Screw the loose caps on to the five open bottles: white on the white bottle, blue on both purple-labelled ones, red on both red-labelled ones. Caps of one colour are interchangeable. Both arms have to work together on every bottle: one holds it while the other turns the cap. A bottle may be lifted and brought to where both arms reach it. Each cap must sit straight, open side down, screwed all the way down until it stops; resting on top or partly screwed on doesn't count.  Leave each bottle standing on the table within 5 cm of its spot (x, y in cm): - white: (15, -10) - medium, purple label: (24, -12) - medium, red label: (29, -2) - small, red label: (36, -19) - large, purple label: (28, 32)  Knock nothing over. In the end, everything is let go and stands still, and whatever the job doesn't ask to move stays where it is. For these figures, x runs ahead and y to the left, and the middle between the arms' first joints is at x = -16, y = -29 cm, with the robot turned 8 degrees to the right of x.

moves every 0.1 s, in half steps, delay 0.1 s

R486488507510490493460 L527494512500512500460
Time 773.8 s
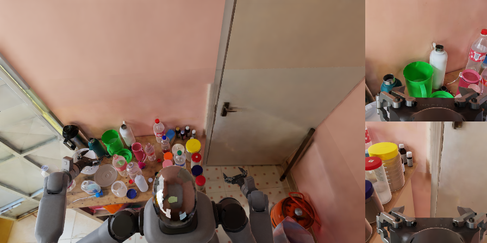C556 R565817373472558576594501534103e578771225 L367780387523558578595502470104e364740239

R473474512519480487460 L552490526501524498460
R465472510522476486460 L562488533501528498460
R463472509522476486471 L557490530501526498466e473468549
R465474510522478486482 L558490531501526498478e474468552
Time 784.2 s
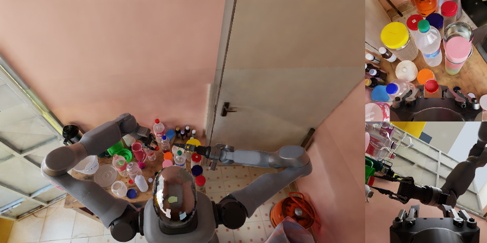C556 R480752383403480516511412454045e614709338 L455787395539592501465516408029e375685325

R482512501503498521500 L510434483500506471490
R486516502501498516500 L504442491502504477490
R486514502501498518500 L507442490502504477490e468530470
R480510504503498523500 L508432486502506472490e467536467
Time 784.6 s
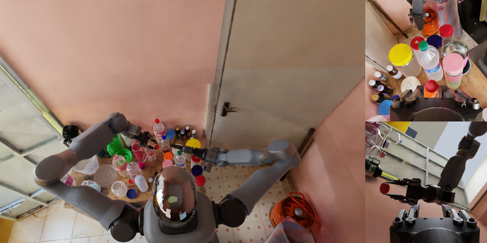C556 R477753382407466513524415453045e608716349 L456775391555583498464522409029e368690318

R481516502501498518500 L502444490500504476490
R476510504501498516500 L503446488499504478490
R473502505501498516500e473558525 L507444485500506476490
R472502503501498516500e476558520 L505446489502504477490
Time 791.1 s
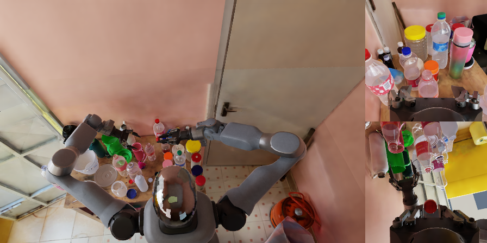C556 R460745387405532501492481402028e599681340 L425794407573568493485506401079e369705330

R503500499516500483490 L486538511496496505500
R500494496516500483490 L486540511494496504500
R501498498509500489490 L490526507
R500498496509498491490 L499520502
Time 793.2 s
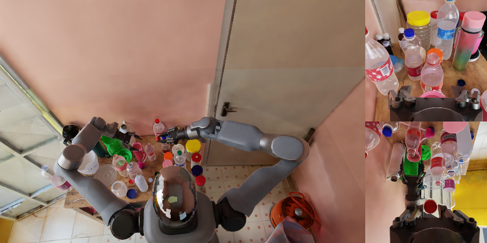C556 R461744387414550511490504401028e594670333 L425807410571570492488501401079e373709337

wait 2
L522520495499498502500
L543540489
L542538480
L535534485
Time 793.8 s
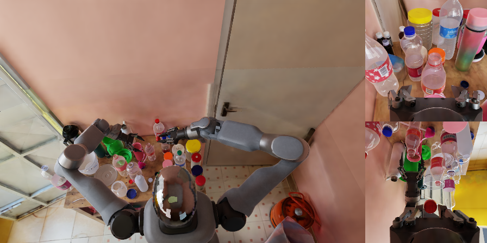C556 R461744387414550511490504401028e594670333 L430811410571570494489502401079e373709338

L530532492
L529530489
L519522491
L516518494
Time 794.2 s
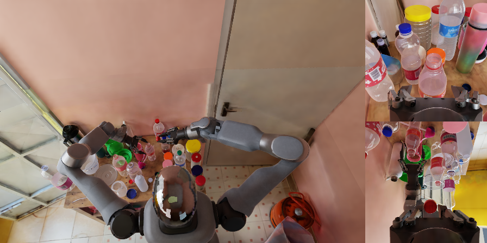C556 R461744387414550511490504401028e594670333 L435817409571570493489501401079e375711340

L513518495
L514516493
L514514493
L511514494
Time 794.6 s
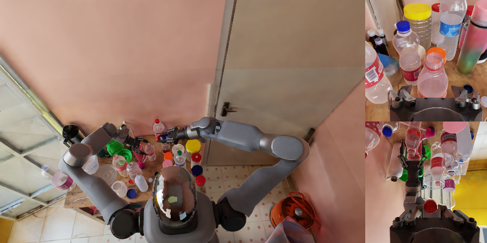C556 R461744387414550511490504401028e594670333 L438819408571570493489501401079e375712342

L511514494
L511512494
L509508495
L504506495
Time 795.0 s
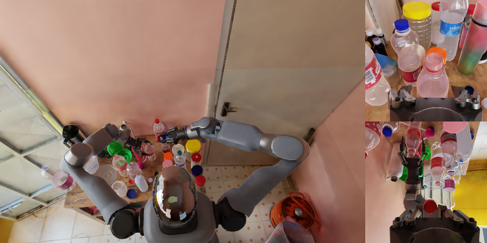C556 R461744387414550511490504401028e594670333 L440821408571570493489501401079e376712342

L502504496
L502502496
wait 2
L501502498497500501464
L500502500497500501464
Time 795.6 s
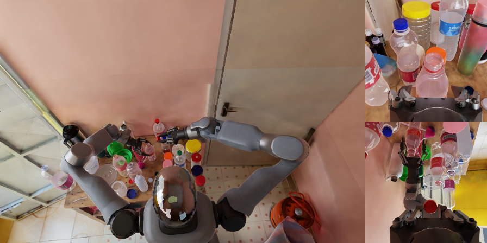C556 R461744387414550511490504401028e594670333 L440822407571571493489500401075e376712343

L500500500500500500473
L500500500500500500485
L500500500500500500485
L500500500500500500485
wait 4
R500500500508500493490 L500470500
R502500501516500485490 L500440500
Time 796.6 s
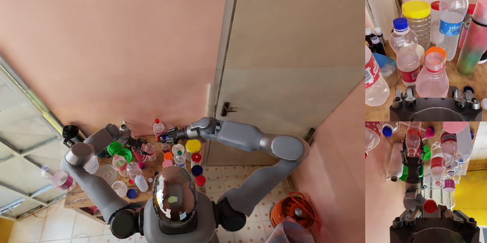C556 R461745388415551511490505401028e594670333 L440821407570571492489500401059e376712342

R500496500519500482490 L500422504
R500496500511500490490 L501452503
R501496498509500489490 L502452501
R504500502514500484490 L499440497
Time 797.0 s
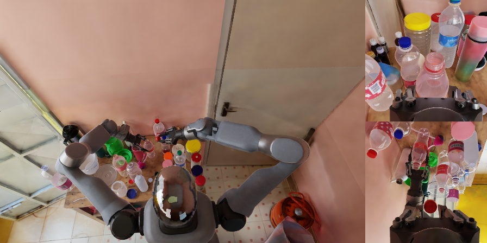C556 R462744388420558517491516402028e591665329 L440810407570571492489500401059e375706339

R500496500518500484490 L499422502
R500498500511500490490 L502452501
R501498498511500490490 L502452501
R503498503516500485490 L501440498
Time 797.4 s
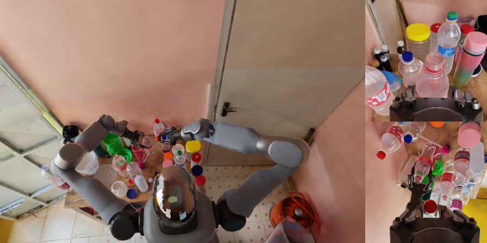C556 R462744388427564525492528404028e586660325 L440798407570571492489499401059e374700335

R500496500517500482490 L500424504
R500496500511500490490 L501452503e492488483
R501496498511500490490 L500454500503500503490e493484481
R504498502516500485490 L500440496503502508490
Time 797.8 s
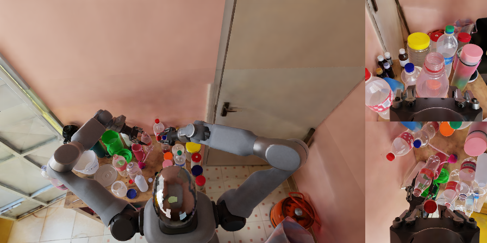C556 R462743388433568530495537407028e583656322 L440787408570571492489500401059e373696332

R500496500519500482490 L503422499505504509490
R500498500509500491490 L504452500505502504490
L504470495509506515490
L502470490512510527490
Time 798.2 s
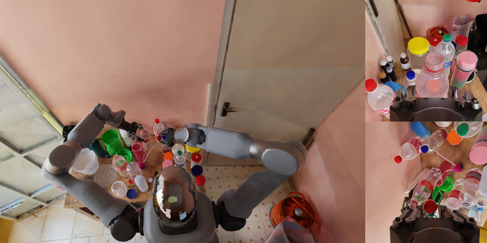C556 R462743388439571537499545411028e578652319 L440776407565576493487502401059e374690328

L510468492516512532490
L507488490516512532490
L505500485512512532490
L508498486512512532490
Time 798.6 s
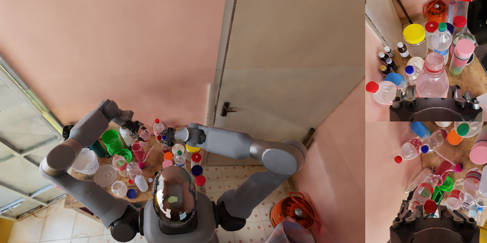C556 R463743389439571536499545411028e579652319 L441772406546589498478508403059e379680325

L508498488514512531490
L506498487514512531490
L507498485514512533490e545450488
L508496486514512533490
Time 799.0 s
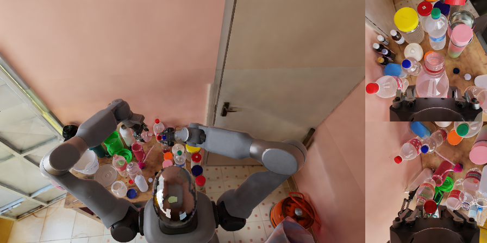C556 R463743389439571536499545411028e579652319 L441772404524597504468512406059e386671323

L512490483510508522490
L514486484504504511490
L513484491504504506490
L512486492502502505490
